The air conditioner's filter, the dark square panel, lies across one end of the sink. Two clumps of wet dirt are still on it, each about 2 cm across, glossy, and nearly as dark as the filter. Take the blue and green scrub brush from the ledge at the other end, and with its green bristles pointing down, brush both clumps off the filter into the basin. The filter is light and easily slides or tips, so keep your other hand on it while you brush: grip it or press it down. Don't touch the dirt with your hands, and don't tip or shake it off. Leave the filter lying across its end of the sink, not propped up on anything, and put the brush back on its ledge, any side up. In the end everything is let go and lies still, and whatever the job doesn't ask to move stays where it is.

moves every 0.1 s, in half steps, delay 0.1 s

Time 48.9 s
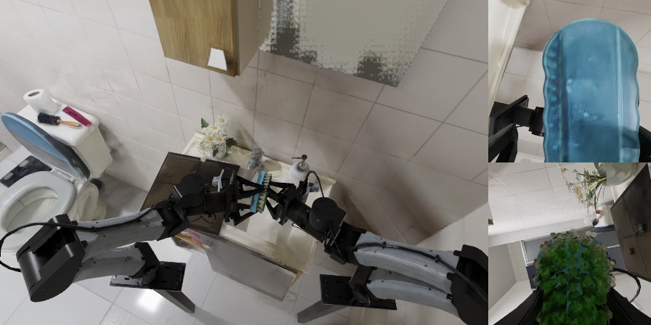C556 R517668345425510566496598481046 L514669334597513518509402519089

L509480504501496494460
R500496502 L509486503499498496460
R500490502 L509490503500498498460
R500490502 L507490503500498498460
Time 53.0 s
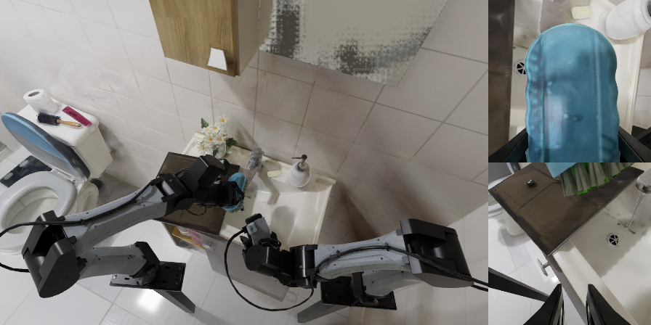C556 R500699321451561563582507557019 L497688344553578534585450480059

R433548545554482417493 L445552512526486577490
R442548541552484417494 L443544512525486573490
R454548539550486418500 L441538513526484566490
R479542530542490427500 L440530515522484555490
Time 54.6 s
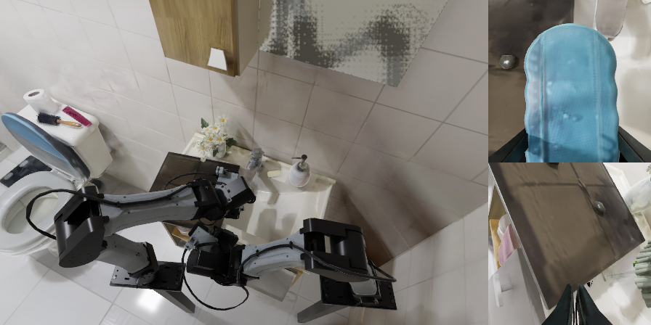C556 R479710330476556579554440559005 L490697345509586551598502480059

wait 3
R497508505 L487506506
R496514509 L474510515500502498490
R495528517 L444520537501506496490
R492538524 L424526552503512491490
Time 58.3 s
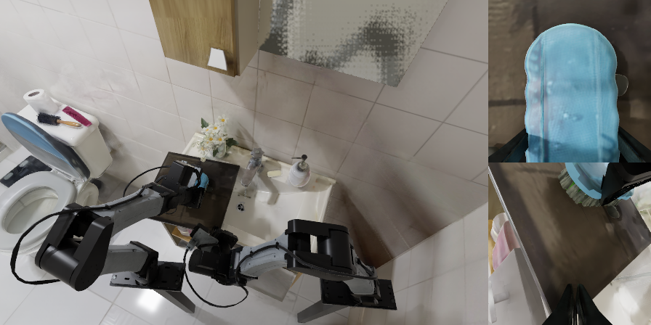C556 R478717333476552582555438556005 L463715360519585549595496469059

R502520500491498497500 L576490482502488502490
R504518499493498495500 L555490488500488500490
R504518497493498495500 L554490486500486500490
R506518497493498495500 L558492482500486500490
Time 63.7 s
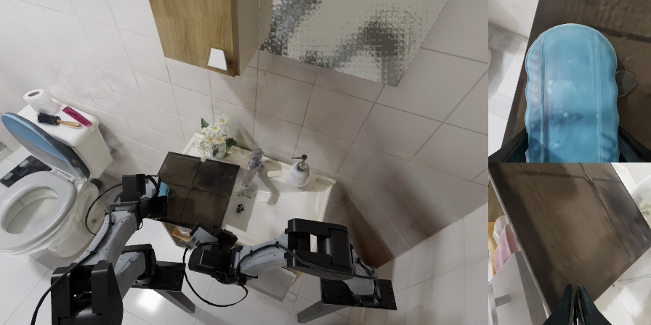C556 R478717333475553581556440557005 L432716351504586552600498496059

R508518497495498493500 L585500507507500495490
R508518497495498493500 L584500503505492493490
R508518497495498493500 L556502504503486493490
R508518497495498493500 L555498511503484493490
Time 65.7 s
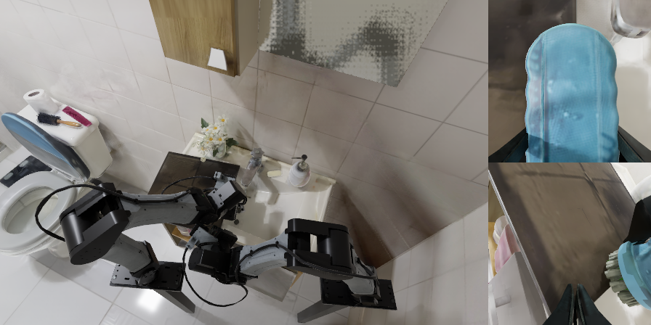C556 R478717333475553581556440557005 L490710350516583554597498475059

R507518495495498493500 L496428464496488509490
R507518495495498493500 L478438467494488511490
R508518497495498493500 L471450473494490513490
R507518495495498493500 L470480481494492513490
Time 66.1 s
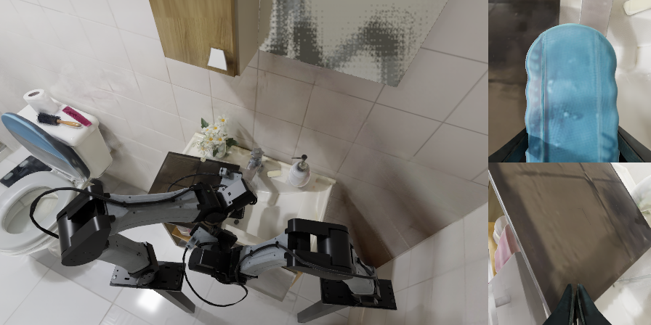C556 R477717333475553581556440557005 L494698346515583554598497478059

R507518495495498493500 L476500488496496513490
R508518497495498493500 L482508491497498509490
R507518495495498493500 L491504496
R507518495495498493500 L493504497
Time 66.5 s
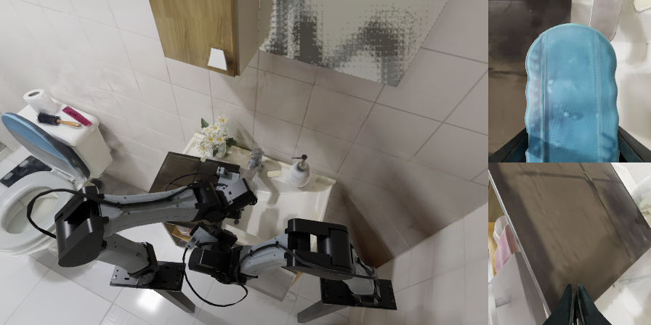C556 R477717333475553581556440557005 L491696345510584553598501481059

R507518495495498493500 L496502499
R507518495495498493500 L498502498
R507518495495498493500
R507518495495498493500
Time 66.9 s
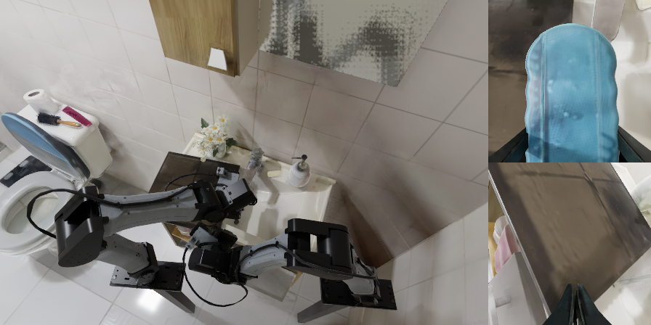C556 R477717333475553581556440557005 L491696345509584553598502481059

R507518495495498493500
R507518495495498493500
R507510495495498493500 L511502496
R507502493495498493500 L523500492500502500490
R508486486495498493500 L554496486500506500490
R507470481495498493500 L582494483500510500490
R511458457495494495511 L606492479500512500490
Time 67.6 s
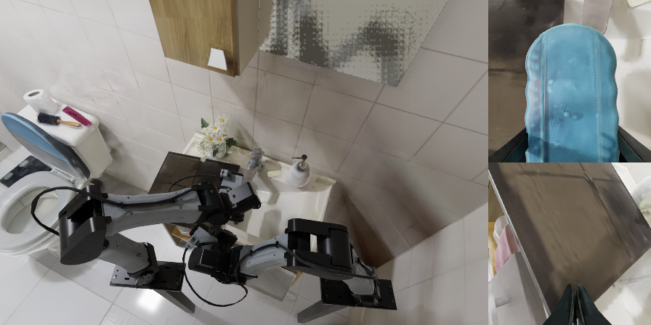C556 R477717333475553581556440557005 L495696342510584553598502478059

R517450436497492496511 L612494476500512500490
R521448411500490500518 L612504476500510502490
R522446395503488506512 L610514478500508502490
R522438395506490511518 L610528480501508504490
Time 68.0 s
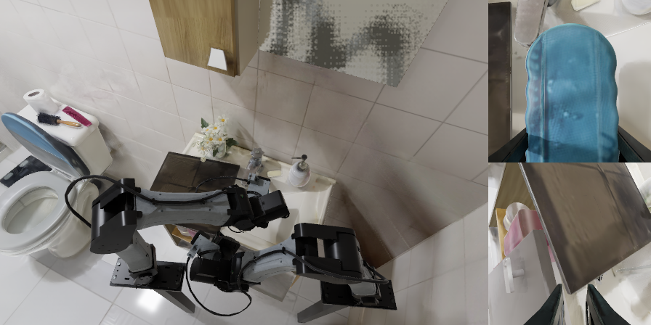C556 R480717324474558577549439562023 L514694338516584552595501470059

R523430404507494515512 L613538482498508502490
R521426413509498519518 L615544483500508502490
R522426421511500518512 L615548485500508502490
R520430442511502518507 L606554491500508502490
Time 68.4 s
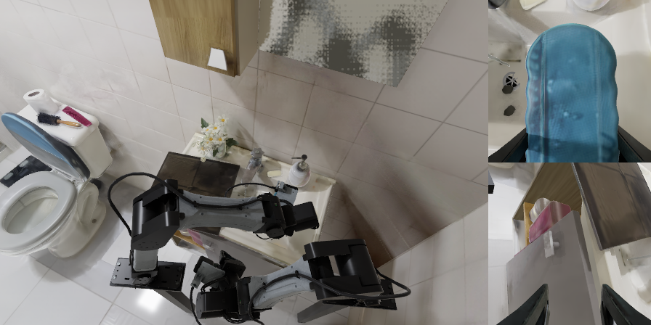C556 R483715306468560573543440568046 L532699334518584551594502465059

R517434460511504516500 L597560497500508500490
R510436486511506516500 L574566505
R504438497511506516500 L563568509500506500490
R498436502511506516500 L546562508
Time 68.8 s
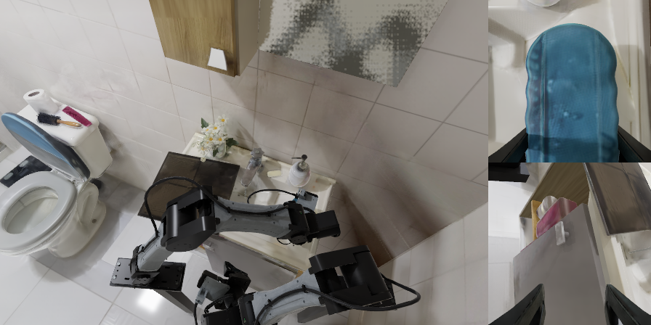C556 R486715299467560573542440568050 L546708334519584551593502463059

R494436501511504518500 L536554508
R492436501511502518500 L525540506
R490436500511502518500 L519530505
R492444501509502517500 L515524503
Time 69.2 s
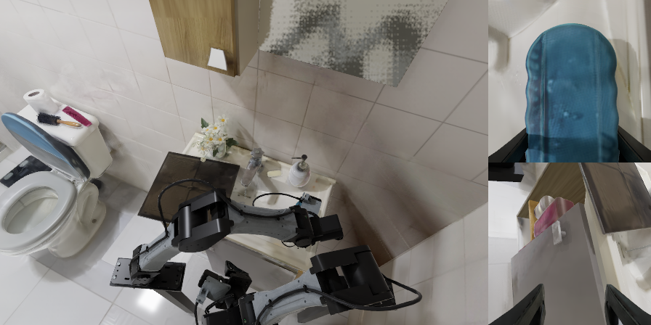C556 R487713299467558574544440567050 L550714334519584551592502462059

R496462503508502511500 L513522504
R499482504505502505500 L509522503
R498496502 L507524503
L505524503
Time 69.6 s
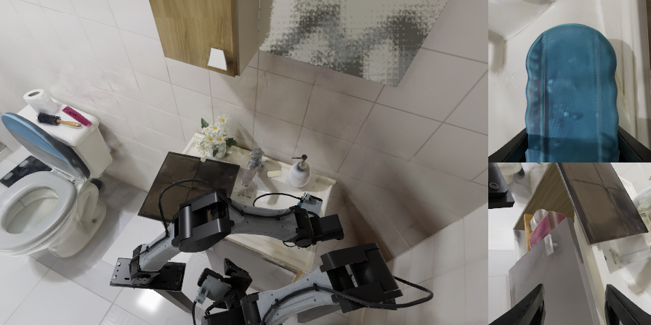C556 R486706300464553577548440564050 L551714334521583551592501461059

L505524503
L505520503
L504510501
L502508500
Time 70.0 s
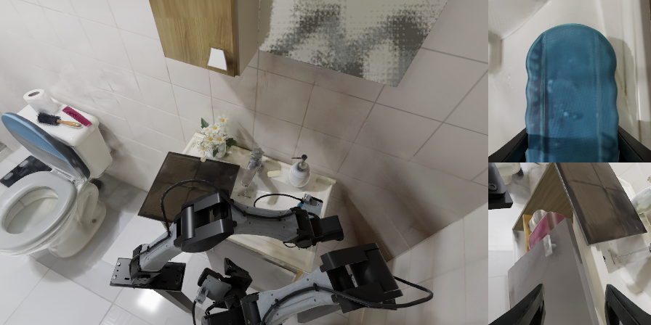C556 R486706300464553577548440564050 L551716334520583551592502460059

L502508498
L500508498
L500508498
L498508498
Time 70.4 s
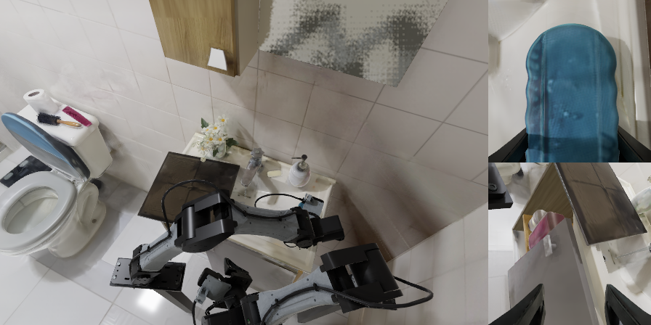C556 R486706300464553577548440564050 L552716335521583551592502460059

L498508498
L498508498
L497508496
L498506498
L498506498
L498506498
L498506498
L497506496
L498506498498500502525
L498506498498500502525
L498506498498500502523
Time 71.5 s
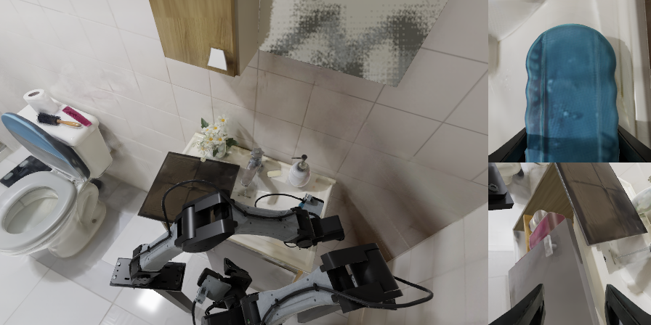C556 R486706300464553577548440564050 L552717334520584551592502460071

L498488502
L498486502
L498486502
L498486502
L495476497
L494466489
L488436480
L483404473
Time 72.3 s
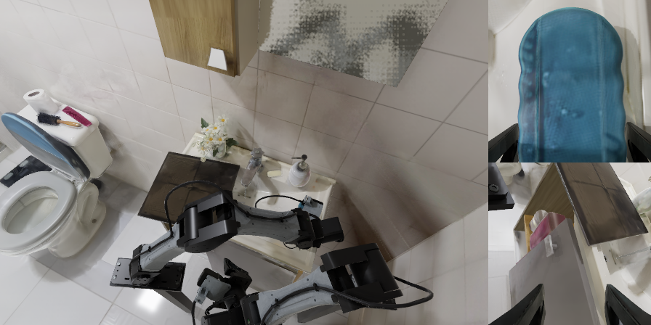C556 R486706299464553577548440564050 L551718334519585550592503460083

L485368472503500493500
L490344475504500491500
L489362484504498491500
L482392489
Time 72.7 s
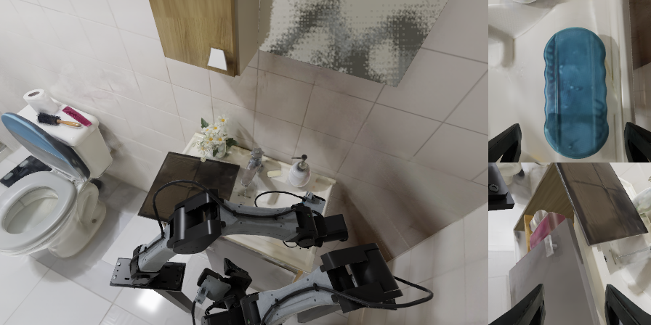C556 R486706299464553577548440564050 L549703330520585549591502459083

L478440492
L482466493
L491474496
L497472496
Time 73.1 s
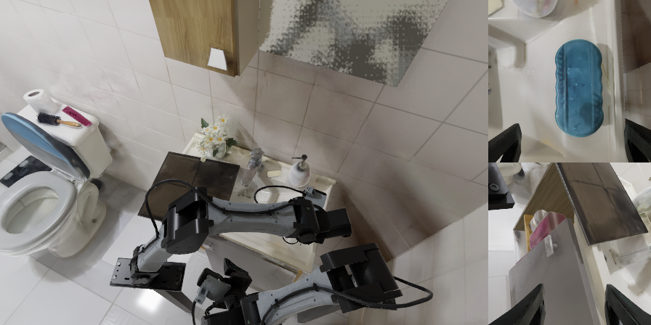C556 R486706299464553577548440564050 L547696330518585549592503460083

L502472498505500495500
L504470497505500495500
L504470499505500493500
L502474502505500495500
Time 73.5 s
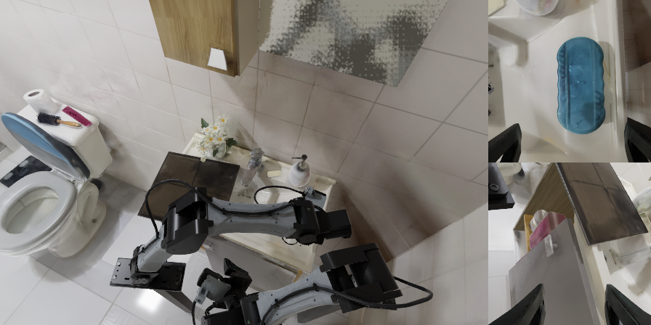C556 R486706299464553577548440564050 L547695329518585549591504460083

L500482502
L500494502
hold
L500506500
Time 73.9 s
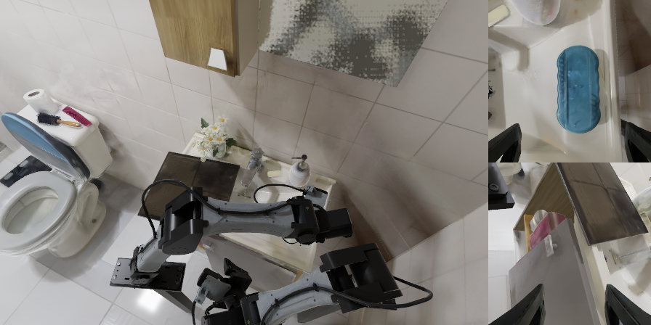C556 R486706299464553577548440564050 L547692329520584551592502460083

L500506500
L500506500
L500506500
L500506500
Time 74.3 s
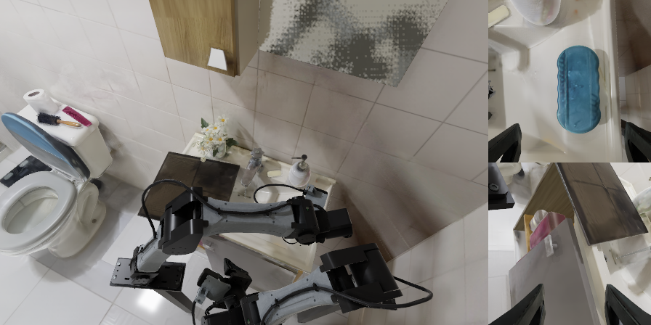C556 R486706299464553577548440564050 L547692329520584551592502460083

L500506500
L500506500
L500504500
L500504500
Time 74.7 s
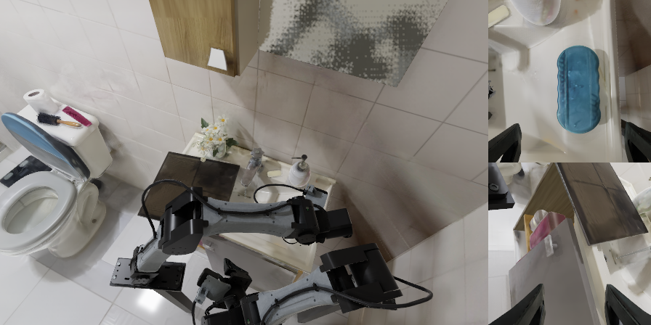C556 R486706299464553577548440564050 L547692329520584551592502460083

L500504500
L500504500
L500504500
L500504500
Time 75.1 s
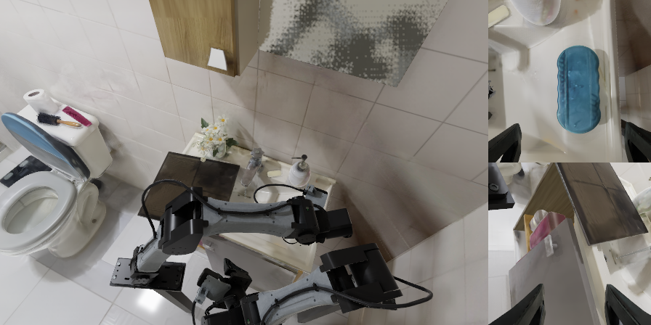C556 R486706299464553577548440564050 L547692329520584551592502460083

L500504500
L500504500
L500504500
L500504500
L500504500
hold
L500504500
done
